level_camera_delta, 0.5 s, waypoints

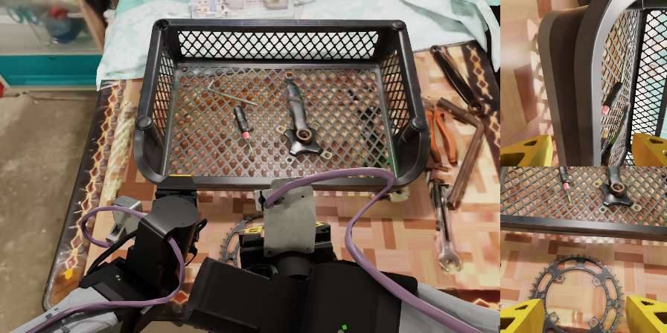R 18 492 172, -6 66 74, 100 -1 9, 48. L -137 613 282, 2 51 86, 4 -86 51, 46. Camera 705, -4 88 48, 100 4 0

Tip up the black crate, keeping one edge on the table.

R504498502502501499499 L498494502504497498499
